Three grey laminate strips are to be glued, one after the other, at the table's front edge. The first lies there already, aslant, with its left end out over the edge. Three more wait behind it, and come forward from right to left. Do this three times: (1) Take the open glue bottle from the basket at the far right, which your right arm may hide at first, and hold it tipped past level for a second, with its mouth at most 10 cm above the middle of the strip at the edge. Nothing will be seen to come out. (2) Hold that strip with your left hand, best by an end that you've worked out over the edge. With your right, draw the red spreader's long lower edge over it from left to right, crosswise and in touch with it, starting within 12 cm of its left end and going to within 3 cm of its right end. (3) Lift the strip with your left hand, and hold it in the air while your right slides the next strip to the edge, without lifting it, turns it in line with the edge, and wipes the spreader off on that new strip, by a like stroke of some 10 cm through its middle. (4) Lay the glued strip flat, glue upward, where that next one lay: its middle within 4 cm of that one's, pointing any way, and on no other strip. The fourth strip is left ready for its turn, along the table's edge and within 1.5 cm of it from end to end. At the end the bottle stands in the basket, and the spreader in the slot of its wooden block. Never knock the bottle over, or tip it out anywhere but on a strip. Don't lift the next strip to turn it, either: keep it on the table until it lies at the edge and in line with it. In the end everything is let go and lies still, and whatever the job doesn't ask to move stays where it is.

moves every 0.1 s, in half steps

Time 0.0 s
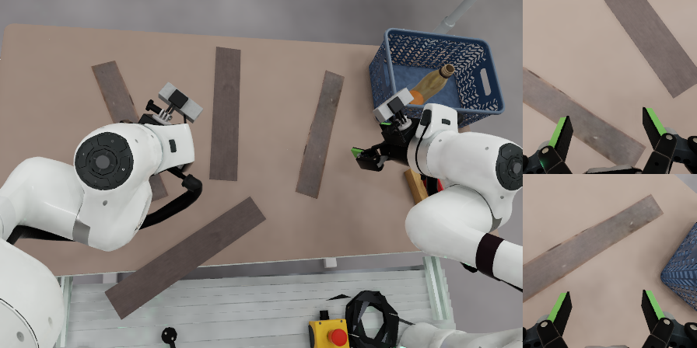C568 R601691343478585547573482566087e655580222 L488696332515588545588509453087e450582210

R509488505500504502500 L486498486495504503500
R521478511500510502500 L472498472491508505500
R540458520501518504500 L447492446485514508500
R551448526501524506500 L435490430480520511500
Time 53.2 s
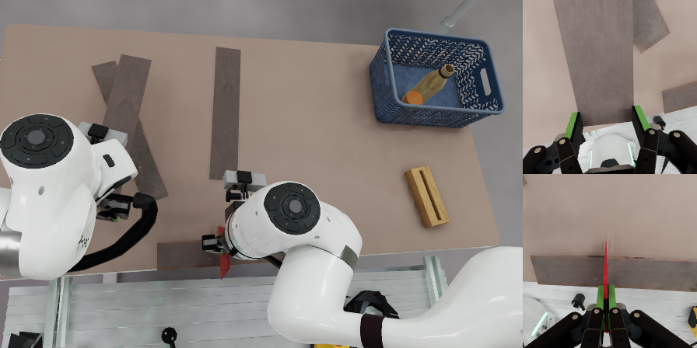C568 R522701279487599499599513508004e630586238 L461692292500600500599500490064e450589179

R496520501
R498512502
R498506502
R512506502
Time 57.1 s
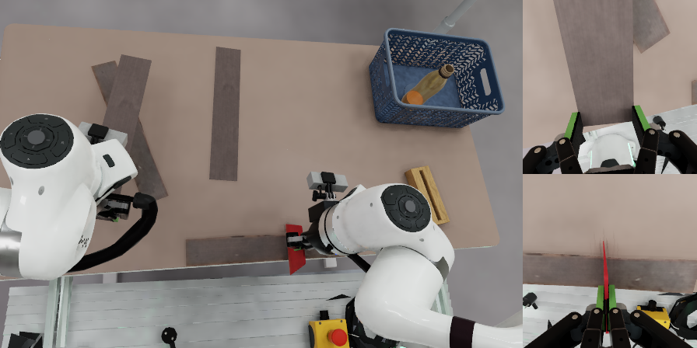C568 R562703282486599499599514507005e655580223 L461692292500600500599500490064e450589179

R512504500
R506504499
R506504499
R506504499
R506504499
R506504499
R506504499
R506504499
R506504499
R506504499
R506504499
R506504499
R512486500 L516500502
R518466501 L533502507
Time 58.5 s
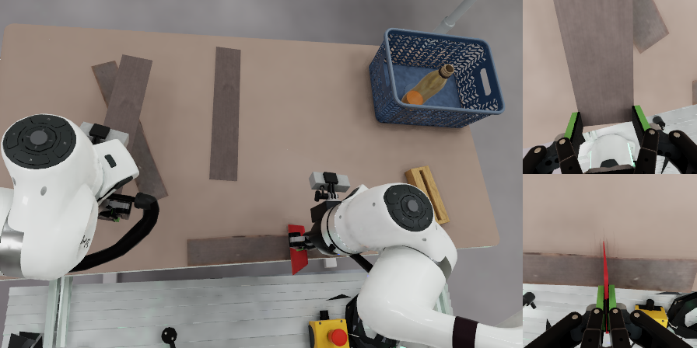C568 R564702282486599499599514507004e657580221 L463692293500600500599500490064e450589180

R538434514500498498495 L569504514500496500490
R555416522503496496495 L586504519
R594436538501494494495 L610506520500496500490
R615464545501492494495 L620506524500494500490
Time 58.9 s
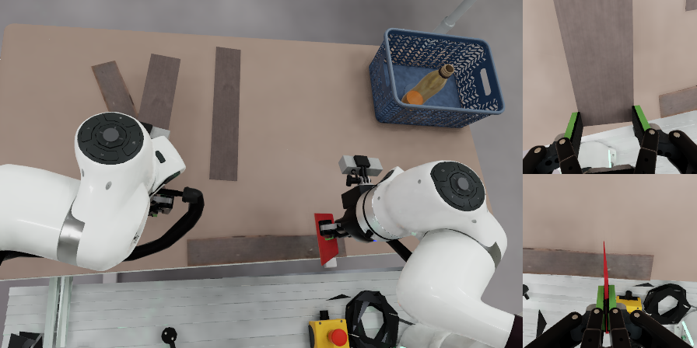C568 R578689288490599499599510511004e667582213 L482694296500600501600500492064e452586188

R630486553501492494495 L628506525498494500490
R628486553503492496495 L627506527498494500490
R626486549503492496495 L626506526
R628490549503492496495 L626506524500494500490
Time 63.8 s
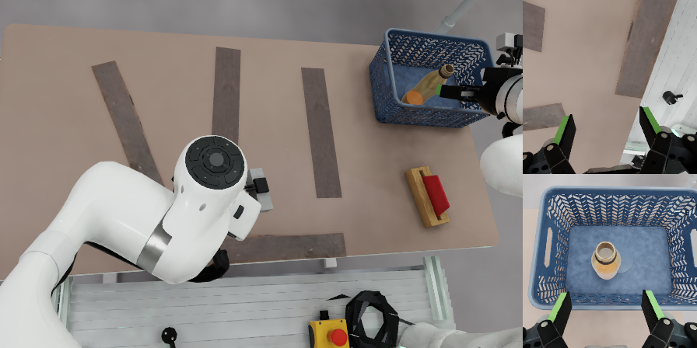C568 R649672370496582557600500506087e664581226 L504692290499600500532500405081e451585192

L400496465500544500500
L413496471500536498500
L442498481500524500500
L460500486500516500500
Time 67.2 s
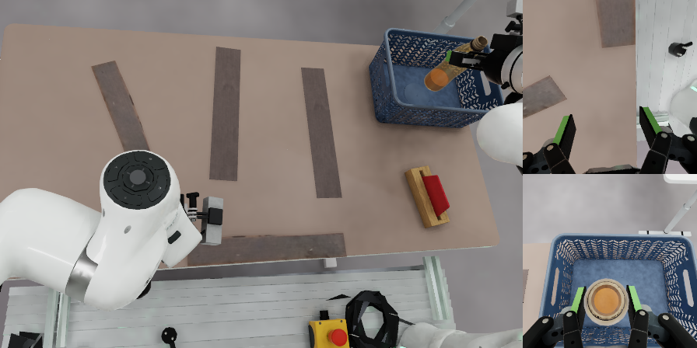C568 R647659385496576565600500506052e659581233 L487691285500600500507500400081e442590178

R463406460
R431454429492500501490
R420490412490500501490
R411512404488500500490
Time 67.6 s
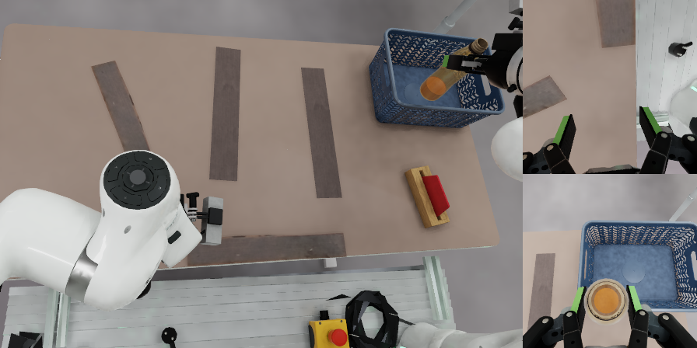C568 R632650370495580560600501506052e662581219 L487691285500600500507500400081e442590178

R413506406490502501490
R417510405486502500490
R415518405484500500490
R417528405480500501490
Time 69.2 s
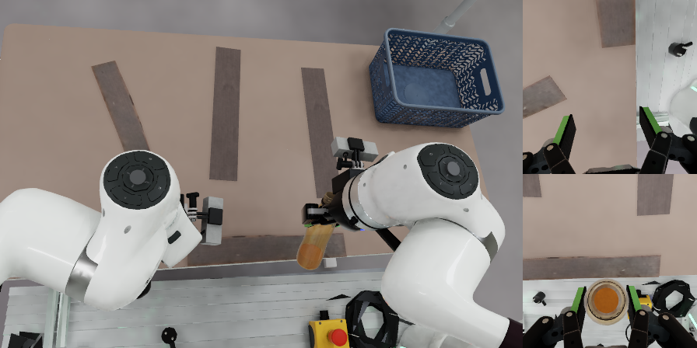C568 R564680288492600501600508503052e657581213 L487691285500600500507500400081e442590178

R418538409475500502490
R431532421480502501490
R441528435482502501490
R460518458488500500490
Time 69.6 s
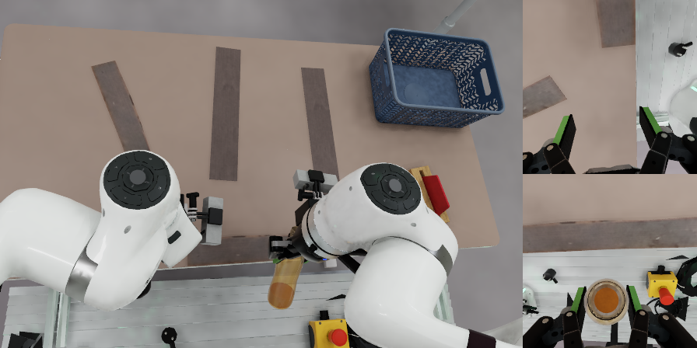C568 R551686272492599487600509502052e652581219 L487691285500600500507500400081e442590178

R470512471492500501490
R484504488
R492502497
hold
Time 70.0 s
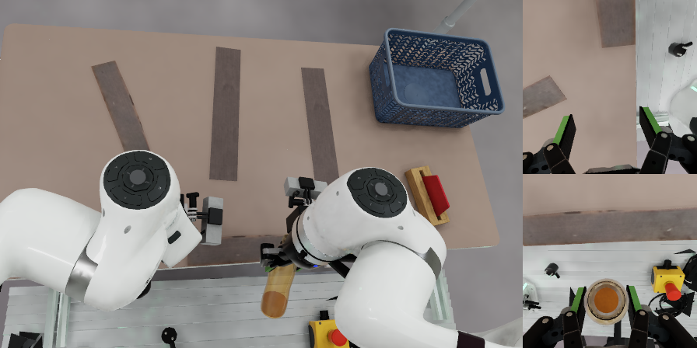C568 R548687269492598485600509502052e650581221 L487691285500600500507500400081e442590178

hold
hold
hold
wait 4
R500502498492500501490
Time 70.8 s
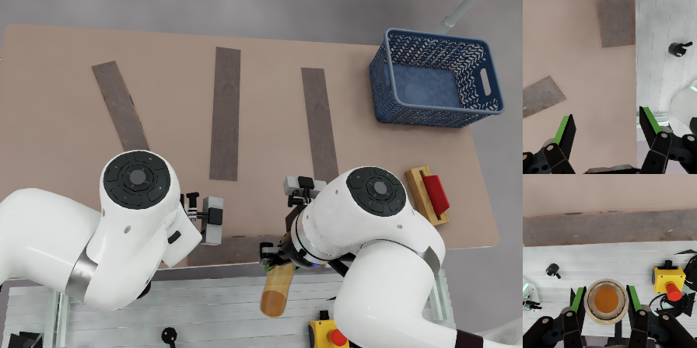C568 R548687269491598484600509501052e649581222 L487691285500600500507500400081e442590178

R501504496486500502490
R501508494473500502490
R499508492465500501490
R497510492455498502490
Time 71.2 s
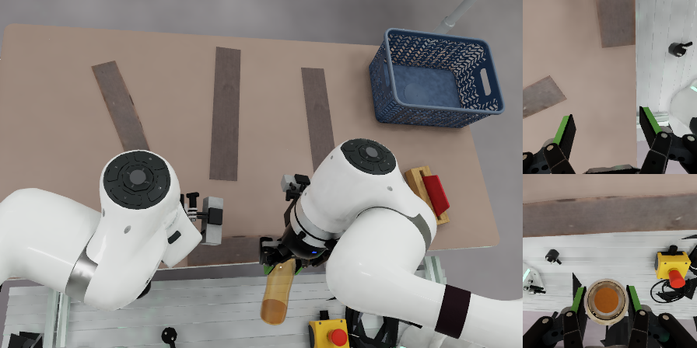C568 R548689268490593464599510499052e645582229 L487691285500600500507500400081e442590178

R497512493451498505490
R497512492447498504490
R499510490449498505490
R497508492449498505490
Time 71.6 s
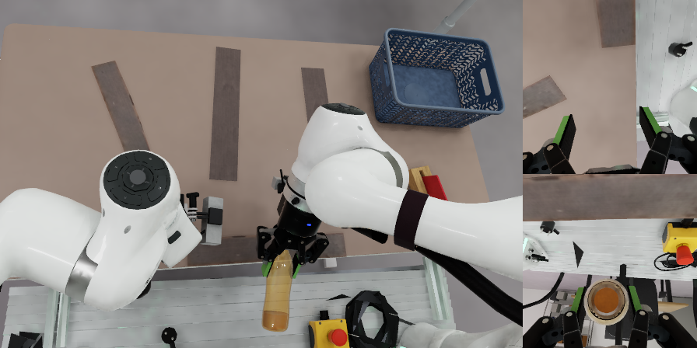C568 R548693266488572432599512495052e636586244 L487691285500600500507500400081e442590178

R497510492451500503490
R499508494457500502490
R497504493465500503490
R499498496475500502490
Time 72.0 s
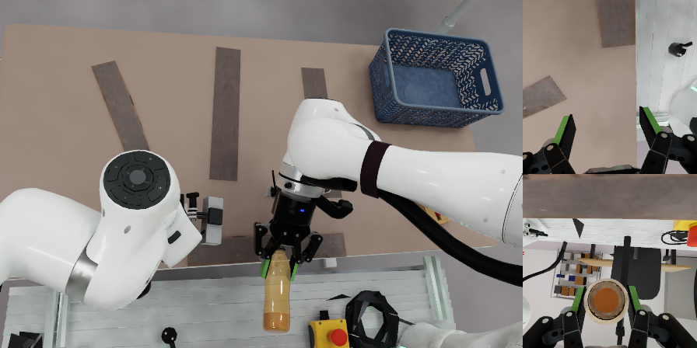C568 R548695264486549414599511491052e630593257 L487691285500600500507500400081e442590178

R500498498484498502490
R500498498494498501490
R500496498
R500494498
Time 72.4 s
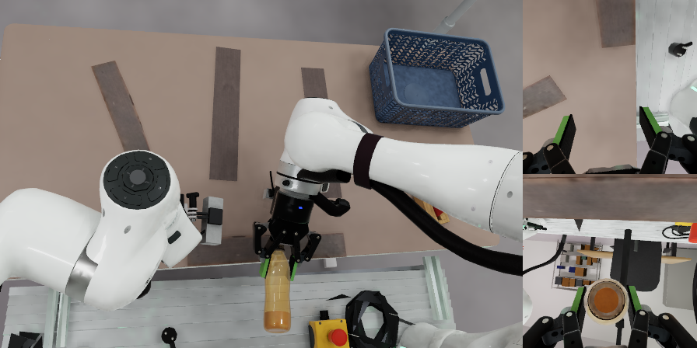C568 R548695264487545412599511491052e628594260 L487691285500600500507500400081e442590178

R500496498
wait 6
R502498502506500501490
R502496502514500500490
R501492504531500498490
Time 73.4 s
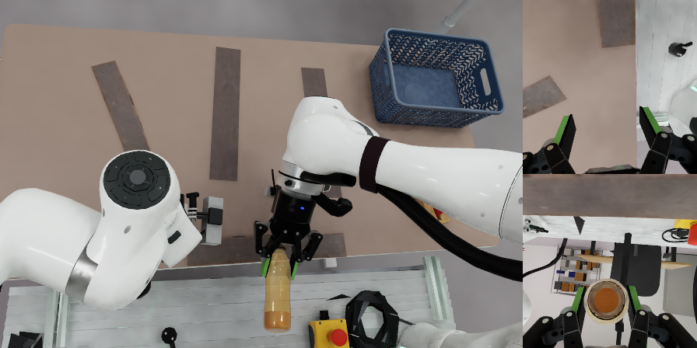C568 R548694265486551415599512491052e630592256 L487691285500600500507500400081e442590178

R502490502541500496490
R501488504551500495490
R505490507555500496490
R503490510557500496490
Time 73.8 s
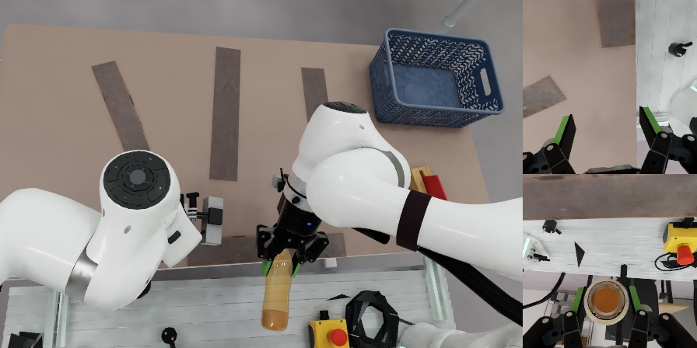C568 R547691266488579440599512496052e639584240 L487691285500600500507500400081e442590178

R503488508555500496490
R508486517555500496490
R515484524555500496490
R541472554553500496490
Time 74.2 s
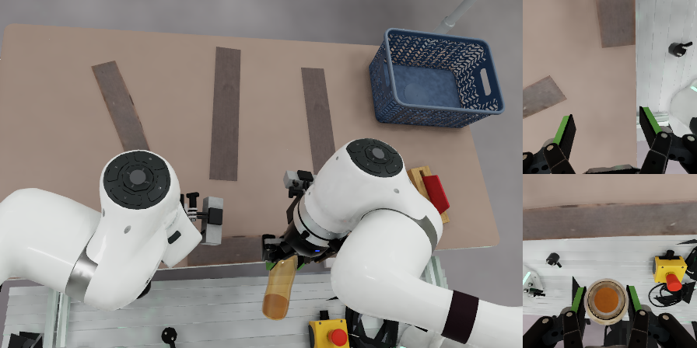C568 R550687271490597476599510501052e649581224 L487691285500600500507500400081e442590178

R561462580551500495490
R582456601539500498490
R582460601529500498490
R582460603525500498490
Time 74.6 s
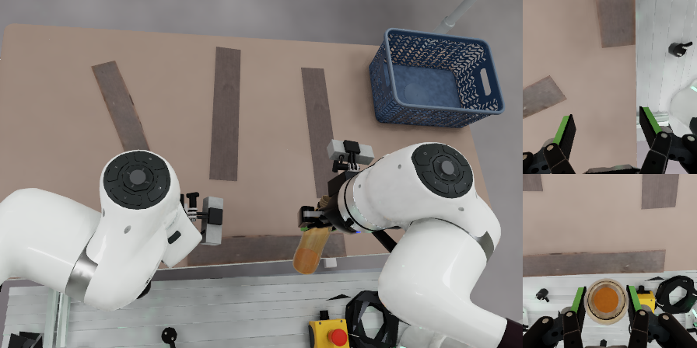C568 R566678291492600503600508502052e658581212 L487691285500600500507500400081e442590179

R580458603527498498490
R581456599527498498490 L517508494
R584458601527498498490 L532514488
R582458603525498498490 L559528480
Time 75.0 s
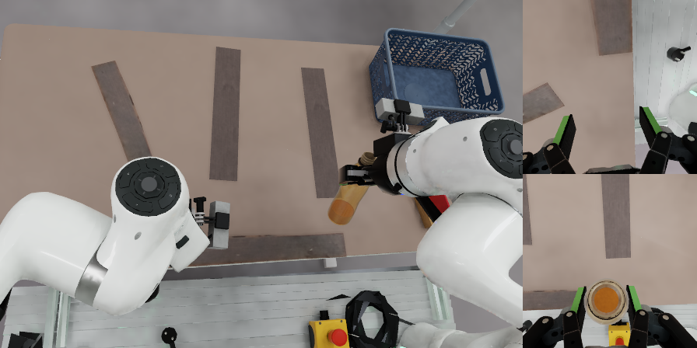C568 R584668312494597522600505504052e662582207 L491693283500600500507500400081e443589180

R580458601524498500490 L574534476
R580456601527500498490 L576544475
R582458601527500498490 L568548478
R580458601525498498490 L540544490
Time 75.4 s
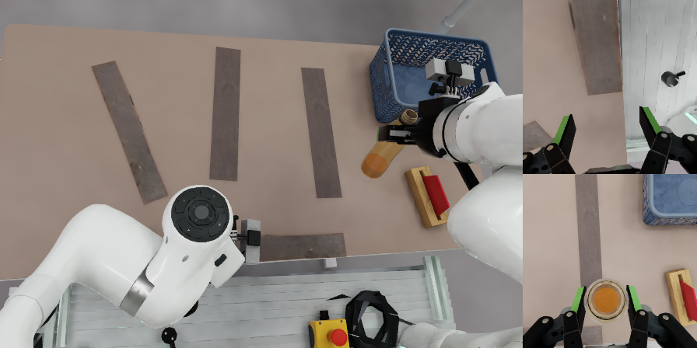C568 R601659334495592540600504504052e662583205 L505702278499600500507500400081e446587186

R582458603525498498490 L519536495
R582462605525498498490 L504516501
R582470605523498497490 L502504500
R588478606518498499490
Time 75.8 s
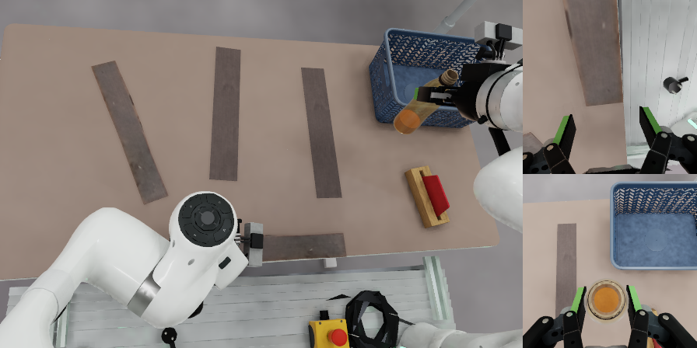C568 R619652355496584554600502505052e661582210 L506706278500600500507500400081e447586189

R588482606516500498490
R588490604514498498490
R588496604512498498490
R587514600512498500490
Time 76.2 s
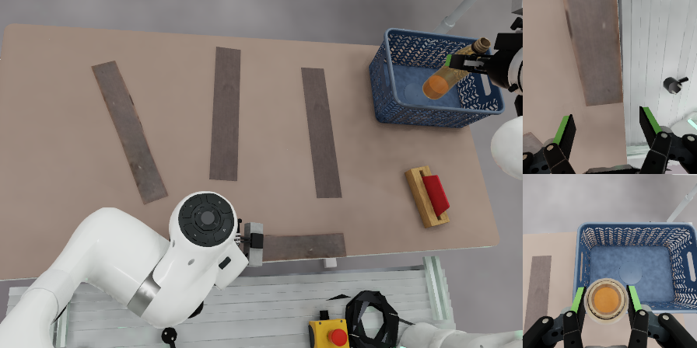C568 R639651376497578562600500505052e660581222 L506706278500600500507500400081e447586189

R581528597510498499490
R544580557506498499490
R511618524
R490626501
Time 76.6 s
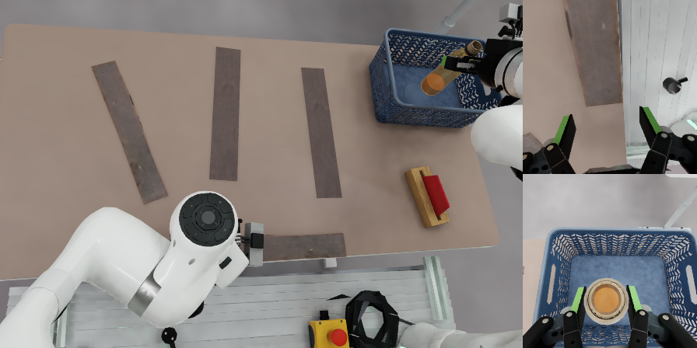C568 R647669385497576564600500505052e658582237 L507706278500600500507500400081e447585190

R499610504
R501576506
R495558503
R497534504
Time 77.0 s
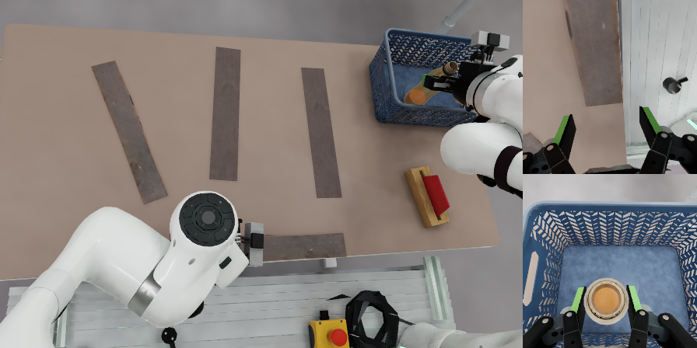C568 R647686385497576565600500505052e654584247 L507706278500600500507500400081e447585190

R500524502
R499512504502500500535
R500504502502500500535
R499500504502498500535
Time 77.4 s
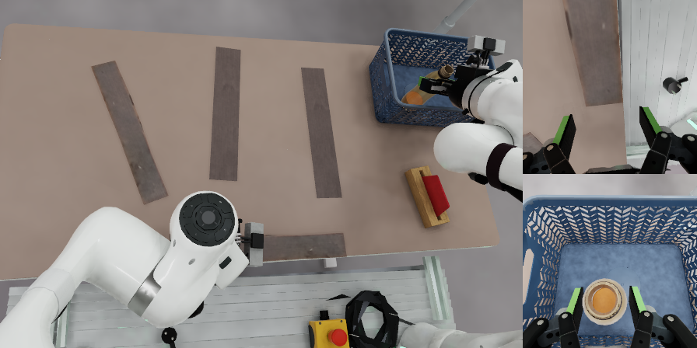C568 R647688385497576565600500505064e654584249 L507706278500600500507500400081e447585190

R500500502500498498528
R500500502500498498518
R500500502500500500509
hold
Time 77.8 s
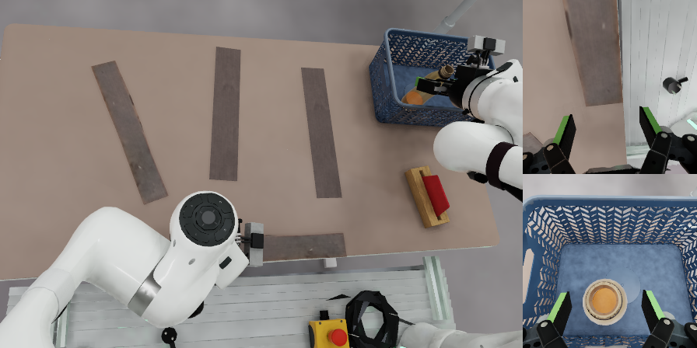C568 R647688385496576565600500505087e654584249 L507706278500600500507500400081e447585190

hold
hold
hold
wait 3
R499484490 L502516500500502500500
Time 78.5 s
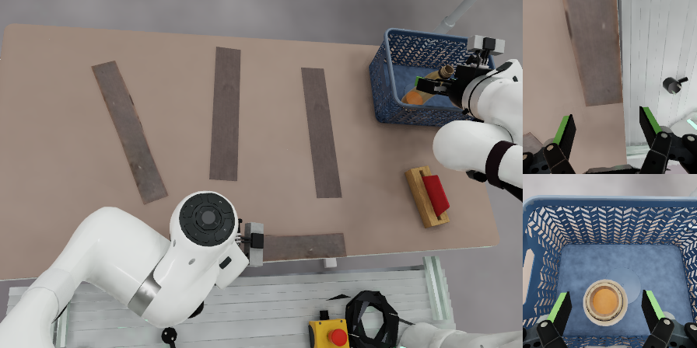C568 R647688386496576565600500506087e654584247 L507706278499600500507500400081e448585191

R501470478 L504530501
R503444450498500500460 L508544503
R506432430494498499460 L508546503
R505450396478494497460 L504536503
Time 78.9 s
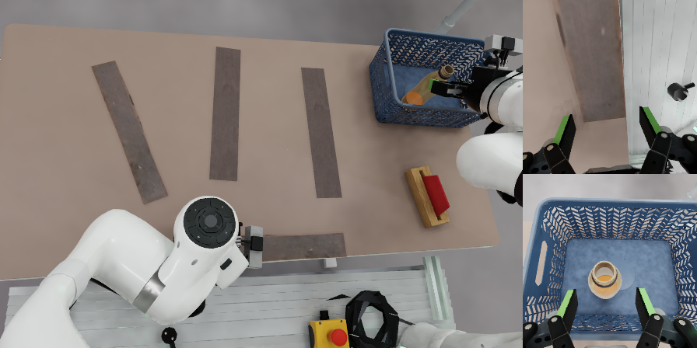C568 R648677375496578562600499507069e658581233 L508714278499600499506499400081e451584197

R503476371462490495460 L500526502
R500490361454488493466 L498510502502500498491
R504488363454488493476 L500502502502500498491
R502494363454488493487 L500500502502500498488
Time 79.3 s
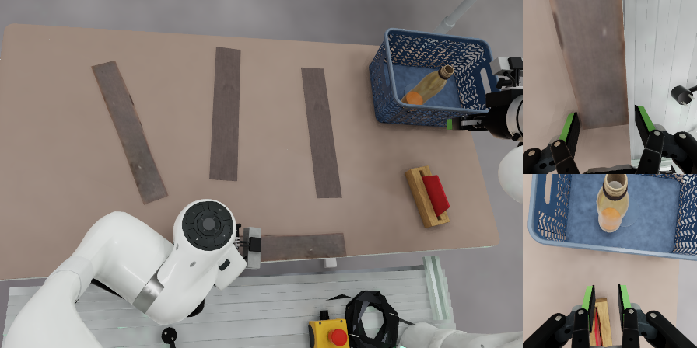C568 R649675346497594534599497516031e663582211 L508716278500600500506500400071e452583199

R502492365456488496500 L500500500500500500494
R501508369456488496500 L498502500500500500489
R502522373458490494500 L498502500500500500494
R500554419472494496500 L500500500500500500490
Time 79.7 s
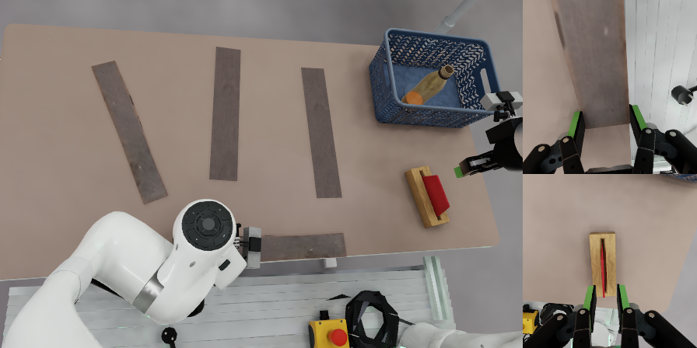C568 R650678320500600503597499524030e665584202 L508716278500600500506500400059e452583199

R498574457488496498500 L500500500500502500495
R500568488 L500500500500500500460
R498548498 L498500498500500500460
R499514504 L498500498500500500460
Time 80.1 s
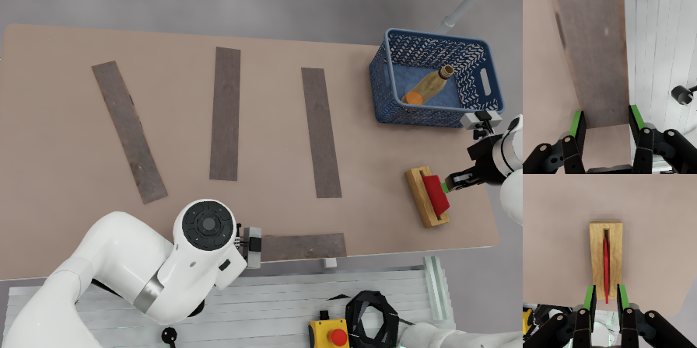C568 R650689316501600500597499526030e665583204 L508716278500600500506500400056e452583199

R500506500 L498500498500500500460
hold
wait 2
R500518500
R500534498
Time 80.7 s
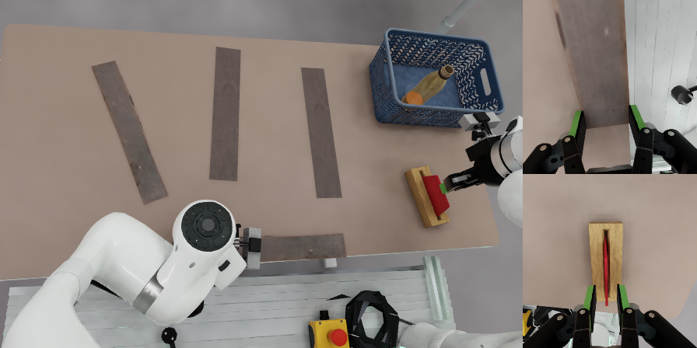C568 R650691316500600500597500525030e665583205 L508716278500600500506500400056e452583198

R500548500
R500548502
R499538504500500502470
R500532502500500502470
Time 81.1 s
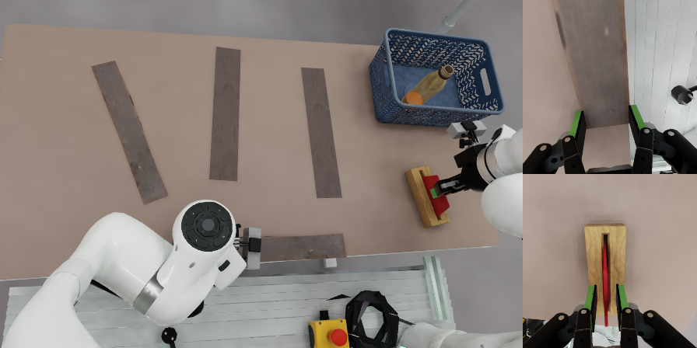C568 R650700316500600500597500525022e664582209 L508716278500600500506500400056e452583198

R498516502500500500472
R496506499500500500483
R498498502500500500493
hold
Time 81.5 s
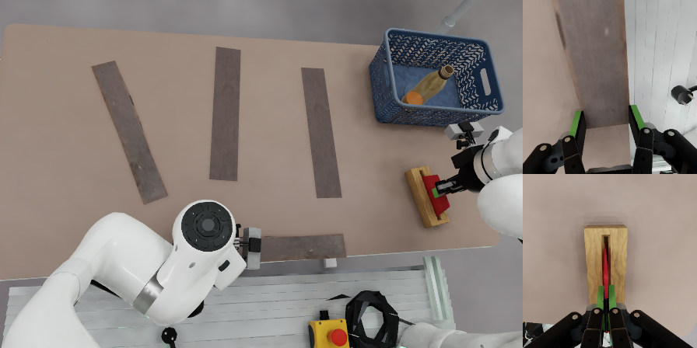C568 R650702316500600500597500526004e664582210 L508716278500600500506500400056e452583198

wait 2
R500482498
R500462500 L500502500
R493430495
R485414490
